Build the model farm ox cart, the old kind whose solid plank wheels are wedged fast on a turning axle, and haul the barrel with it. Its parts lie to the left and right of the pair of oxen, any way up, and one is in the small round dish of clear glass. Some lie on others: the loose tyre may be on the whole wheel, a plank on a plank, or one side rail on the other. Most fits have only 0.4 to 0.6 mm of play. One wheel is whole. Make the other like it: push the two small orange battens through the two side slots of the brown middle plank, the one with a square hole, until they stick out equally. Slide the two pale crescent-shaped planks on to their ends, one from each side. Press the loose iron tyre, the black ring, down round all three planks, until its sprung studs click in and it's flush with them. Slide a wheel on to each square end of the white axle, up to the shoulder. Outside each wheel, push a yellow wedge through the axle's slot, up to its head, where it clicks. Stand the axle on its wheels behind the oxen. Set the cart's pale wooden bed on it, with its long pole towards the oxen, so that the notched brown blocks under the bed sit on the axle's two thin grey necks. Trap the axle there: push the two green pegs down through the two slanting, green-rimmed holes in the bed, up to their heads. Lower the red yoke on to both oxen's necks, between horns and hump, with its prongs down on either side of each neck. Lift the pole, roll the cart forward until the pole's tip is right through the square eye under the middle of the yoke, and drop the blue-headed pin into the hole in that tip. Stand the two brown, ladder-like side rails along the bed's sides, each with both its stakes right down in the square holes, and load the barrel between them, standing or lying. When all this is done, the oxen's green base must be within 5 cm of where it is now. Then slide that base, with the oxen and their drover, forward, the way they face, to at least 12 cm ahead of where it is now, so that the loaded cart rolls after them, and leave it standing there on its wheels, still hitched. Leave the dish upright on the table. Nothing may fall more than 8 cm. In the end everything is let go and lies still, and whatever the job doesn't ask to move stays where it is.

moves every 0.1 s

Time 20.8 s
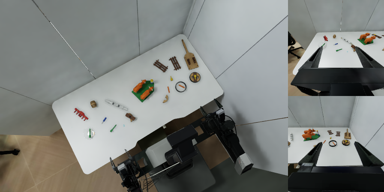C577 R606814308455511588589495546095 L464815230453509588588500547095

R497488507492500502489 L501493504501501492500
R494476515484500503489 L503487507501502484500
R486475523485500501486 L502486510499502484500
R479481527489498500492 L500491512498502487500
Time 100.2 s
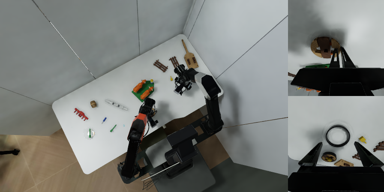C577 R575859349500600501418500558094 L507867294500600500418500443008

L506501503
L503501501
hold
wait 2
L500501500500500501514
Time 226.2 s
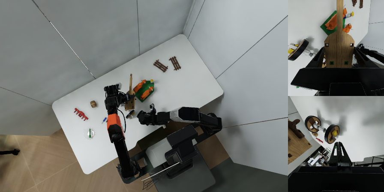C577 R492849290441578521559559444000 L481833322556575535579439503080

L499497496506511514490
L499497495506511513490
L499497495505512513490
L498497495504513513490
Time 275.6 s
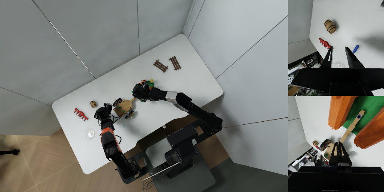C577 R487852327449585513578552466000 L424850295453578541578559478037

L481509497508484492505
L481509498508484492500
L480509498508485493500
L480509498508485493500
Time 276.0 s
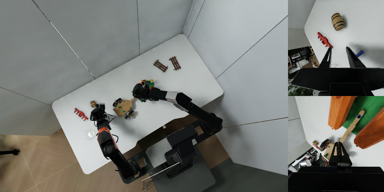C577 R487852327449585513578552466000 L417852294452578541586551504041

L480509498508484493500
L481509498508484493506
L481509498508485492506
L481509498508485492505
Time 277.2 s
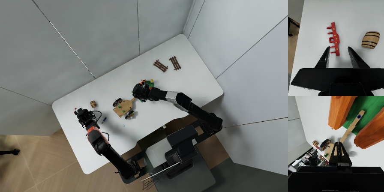C577 R487852327449585513578552466000 L396858294450577540571511569052

L493506498503495497500
L495506499502496498500
L494505500503495497500
L493505499503494497500
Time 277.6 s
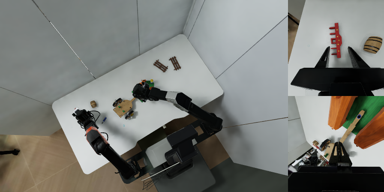C577 R487852327449585513578552466000 L393859294450577540567506574052

L492505498503494497500
L493506498503494497500
L495505499502496497500
L499504499
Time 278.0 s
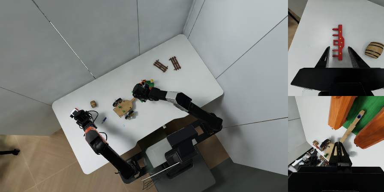C577 R487852327449585513578552466000 L391860293449576540561500579052

L500503500
L501503500
L501503500
L501503499
L501502500
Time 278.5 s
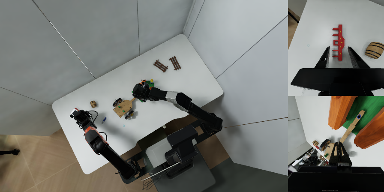C577 R487852327449585513578552466000 L391860293450577540561499579052

hold
hold
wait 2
L497505503
L494510505500501501500
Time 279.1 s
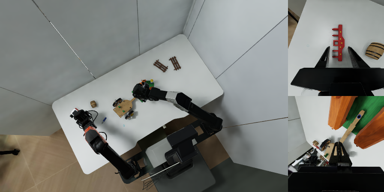C577 R487852327449585513578552466000 L390861294450577540561499579052

L494512505
L495512504
L495509503
L495508503
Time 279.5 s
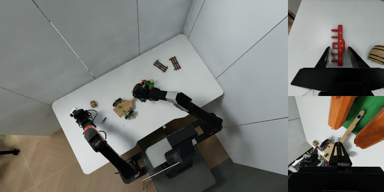C577 R487852327449585513578552466000 L388865295450577540562499579052

L495507503
L495507503
L495506502
L497504501500500500460
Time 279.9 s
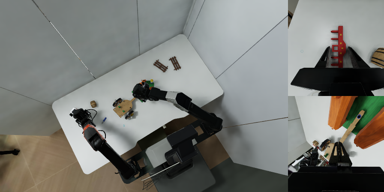C577 R487852327449585513578552466000 L387867297450577540562499579052

L498502500500500500460
L499500500500501500462
L499500500500501500462
L499500500500500501462
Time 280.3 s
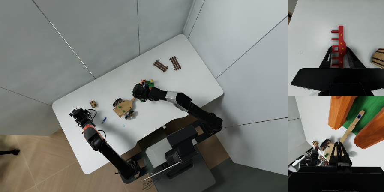C577 R487852327449585513578552466000 L387867297450577540562499578039

hold
hold
hold
hold
R504499496505493500514
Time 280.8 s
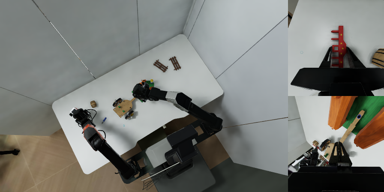C577 R487852327449585513579553468002 L386867297450576540562499578039

R508498492510486500506
R511496489511484500500
R511496489511485500500
R511497490511486500500
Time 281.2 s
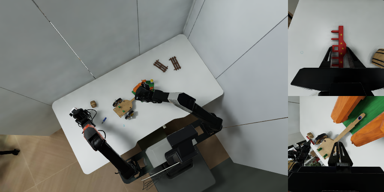C577 R490850323445582514583556495002 L386867297450576540562499578039

R511497490511485500505
R512497490512485499506
R511497490512486500505
R511497489511485500500
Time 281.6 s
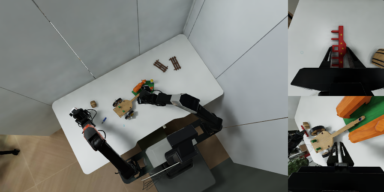C577 R493849320442580516581555519006 L386867297449576540562499578039

R512497489512485499500
R511497490512486499500
R510497489512486500500
R511497489512486500505 L500485500
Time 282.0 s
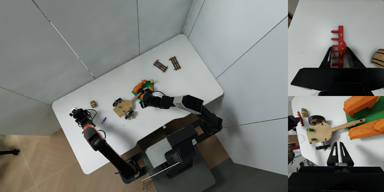C577 R498847315439577517573547549007 L387867297450577540562500578039

R512497490512486499505 L501471500
R510497491510488499505 L513467500499504498490
R508497493509490500500 L523466503500508498490
R507498493508491500500 L531469503500509497490
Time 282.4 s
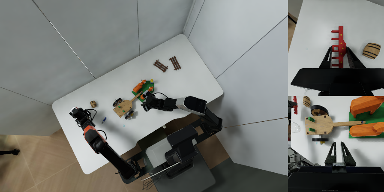C577 R501846312437575518564538567012 L392858296455579541566499575039

R505499495505495500500 L523478503501506498490
R505499496505495500500 L524480502501507498490
R506499495507492499500 L530481500499509496490
R507498494508491499500 L535478499499510496490
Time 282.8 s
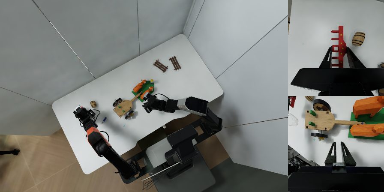C577 R502846311436574518558532575012 L401854296462582543573497569039

R505498495506494500500 L526480502501508498490
R505499495506494500500 L526480501500508497490
R506499495507492500500 L531480499499509496490
R507498494508492500500 L535478500500510496490
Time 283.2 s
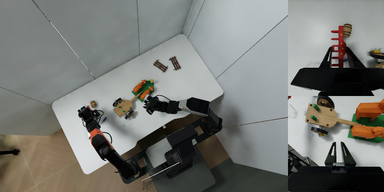C577 R505845308433572518548523585012 L413847296473585546581494558039

R506499496506495500500 L526481501501508498490
R506499494506494500505 L526481501500509497490
R507499494508492499505 L532481500500511495490
R507498493509491499500 L535479501500512495490
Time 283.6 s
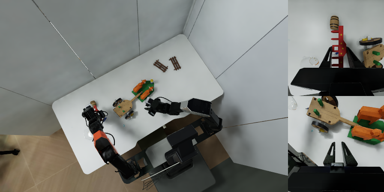C577 R506844307432571519541515590017 L423843295483587547587490549039

R507497493509490500500 L536478501501512496490
R508497493510490500500 L537479501500513495490
R508498494509492500500 L534483500500512496490
R507498493508492500500 L534488500500510496490
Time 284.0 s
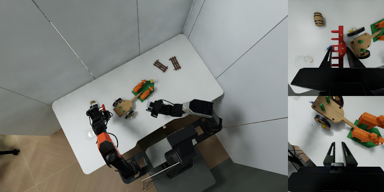C577 R509843304430568519526500596017 L438836295498588548593484533039

R507498493508492499500 L538493498500510495490
R508498493509492499500 L541494498500512494490
R505499496506495500500 L528496498499508496490
R506499494507493500505 L527497499499510496490
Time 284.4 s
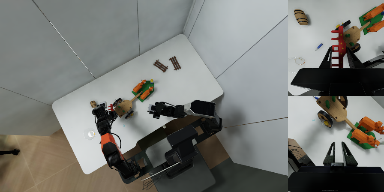C577 R511842302428567519516490598018 L450835295510588547596479520039

R509498492512489500505 L533498499499514493490
R511497490514487500505 L540498499499517491490
R511497490514487499500 L540499499499518491490
R507498494508493499500 L525499499499511494490
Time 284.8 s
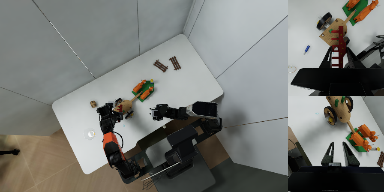C577 R514841299426564518500472596024 L463834294528586542595469501039

R507498494507494500500 L525501499499509494490
R508497493511491500500 L533501498499513493490
R508498494509492500500 L530501498498511494490
R507498494508492500500 L531501498498511493490
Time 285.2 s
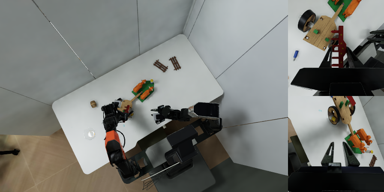C577 R517839296424562518489459591024 L474834293541584536591461486039

R508498493511491500500 L535500498499514492490
R507498493509493500500 L529501498499512494490
R508498492509492500505 L531502499498512493490
R509497492512490500505 L536502498498514491490
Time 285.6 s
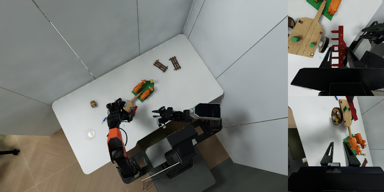C577 R519838293421559517477446581027 L486833293555579527583452471039

R508498494509493500500 L529502498498511494490
R508498493509493500500 L528504497498512493490
R509497492513490500500 L534503498498515490490
R510497491514489500500 L538507498497515491490
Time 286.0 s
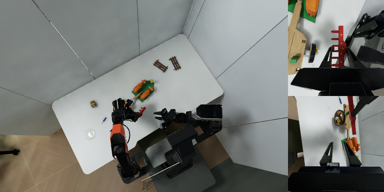C577 R522837290419556516467434567028 L498833292567572516571444457039

R509498492512490500500 L538511498497513492490
R508498494509493500500 L532510497497510494490
R505499497504497500500 L525512497498508495490
R502500499 L521512498499507495490
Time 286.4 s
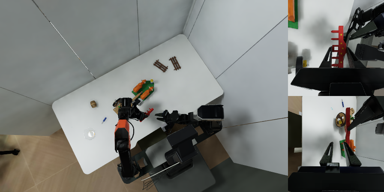C577 R524836288418555515462428558028 L509837291574567505560438450039

L517512498498505496490
L514511498498504497490
L512509499498504498490
L510507499499503498490
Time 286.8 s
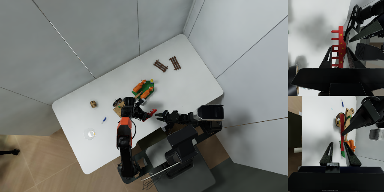C577 R524836288418555515463427558028 L513840291576565501555435447039

L509506499499503498490
L508505498499503498490
L508506498499502498490
L507505499499502498490
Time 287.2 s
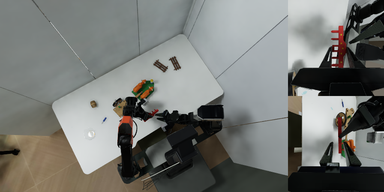C577 R524836289418555516462427558028 L516842291578563498552434446039

L505503499
L503502499
L502501499
hold
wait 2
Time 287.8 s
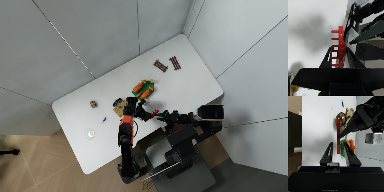C577 R524836289418555516462427557028 L517843291578562497551433445039

R495504503501500501500
R491506505
R491509506
R492508506
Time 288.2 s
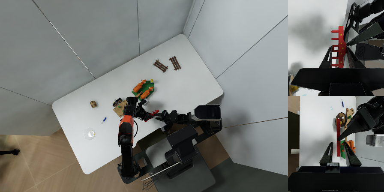C577 R522838289417554516463426556028 L517843291578562497551433445039

R491505505501501501500
R492504504
R493504503
R492503503
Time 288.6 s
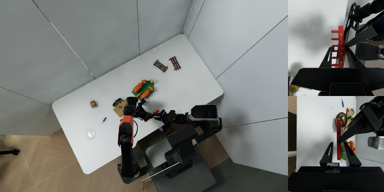C577 R520840290417553516463426556028 L517843291578562497550433445039

R492503504
R494502503
R497501503500501500471
R498499502499500500472
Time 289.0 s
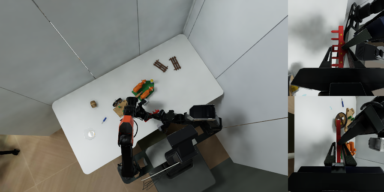C577 R518841290417553516463426556014 L517843291578562497550433445039

R499500502499500500486
R498499503500501500489
R498499503500501500489
R499499502500500501489
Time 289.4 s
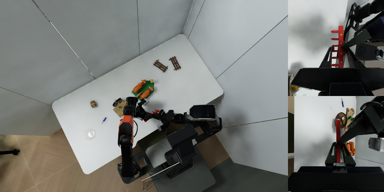C577 R518841290417553516463426556011 L517843291578562497551433446039

R499499501
hold
hold
hold
L500499499500500500514
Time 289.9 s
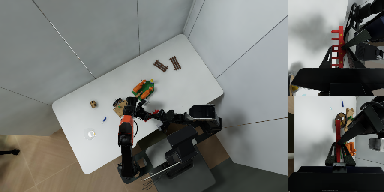C577 R518841290417553516463426556012 L517843291578562497551433446039

L500499499500500500513
L501499500500500500511
hold
L498501501
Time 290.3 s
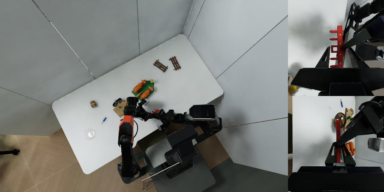C577 R517840291416552516464425556012 L518843291579562496550433445051

L498501500
hold
L491494501
L483487501
L473481504
L468477505
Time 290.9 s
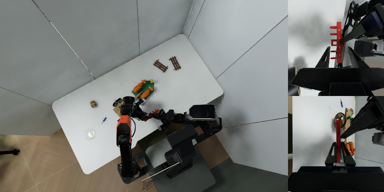C577 R517840291416552516464425556012 L511838290578562495550432445051

L478485505
L491495504
hold
hold
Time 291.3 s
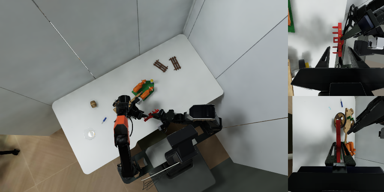C577 R517840291416552516464425556012 L507835292578562497551433445051

hold
L493500499494494503500
L487501498488488505500
L483500498488486506500
L481499499489486506500
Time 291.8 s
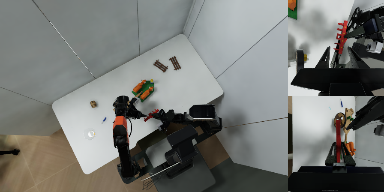C577 R517840291416552516464425556012 L504836291575566498561430462051

L478497500489486505500
L475497501489486505500
L474499501490485506500
L475499502490485506500
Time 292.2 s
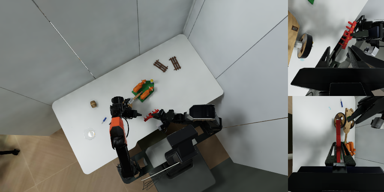C577 R517840291416552516464425556012 L494836290569572501572431491051

R500498509494506498490 L480499501490485505500
R500495518489512497490 L485499501490484505500
R498490524489515498490 L487499500490484505500
R497488525490515500490 L487498501492485505500
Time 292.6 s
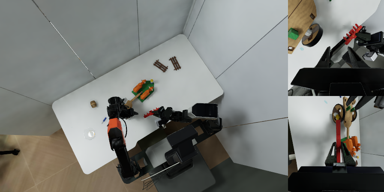C577 R518841296422559521470436571011 L489836291563577504576437519051

R499491524489514499490 L485498501491485505495
R499492524489515498490 L485498500491485505495
R498491524490515499490 L485499499491484504495
R498490523490515500490 L485498500492484504500
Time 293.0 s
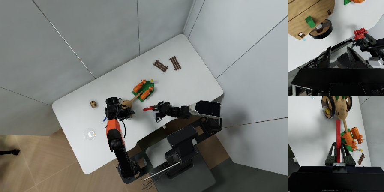C577 R518839305429566526485450585011 L483836290557582505572447544045

R499492524490515499490 L483498500492484505500
R498493524490515499490 L483498500492484505500
R497493523490516499490 L483498500492484504500
R497494523491516499490 L483498500492484504500
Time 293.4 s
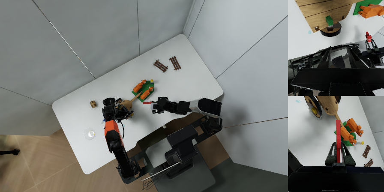C577 R518836313437571531504464593011 L477836290550586507562459566045

R496494522491515500490 L482499500492483504495
R496496522491516500490 L482499500492483504495
R495496524491516499490 L482499500492483505500
R493496526491516499490 L482500500493483505500
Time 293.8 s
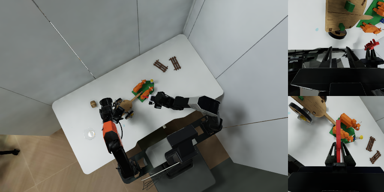C577 R517835321445576534526477594011 L471836290543590507546472584040

R491496529492516500490 L482500500493483504500
R491497530492516500490 L482500500493483504500
R490498529492517500490 L482500500493483504495
R489498529492517500490 L482500500493483504495
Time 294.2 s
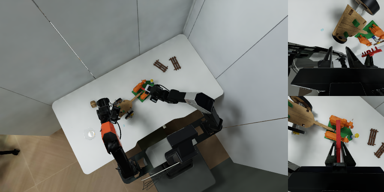C577 R514834331452580536545487589011 L465836290537593508527481594038

R487499528492516500490 L483500500494483504495
R487500529493517500490 L483502500494482504500
R488501528493517500490 L483502499494482504500
R488503526493517501490 L483502500494483504500
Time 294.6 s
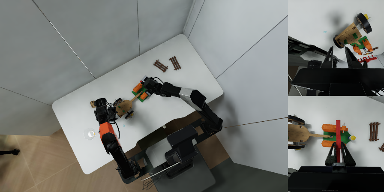C577 R510834341461585536565497576011 L459836290529595508503491600033

R492508518496510501490 L484503500494482504500
R496514510499503500490 L485504500495482504500
R499518503 L485504500495482504495
R500518502 L485504501495482505495
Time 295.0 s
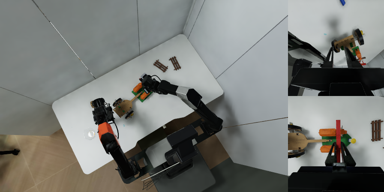C577 R507839345464586537571500570011 L453836290521598506474499596030

R501511501 L486505500495483505500
R502506501 L488506500496483504500
L484508500496482504500
L480511499496482504500
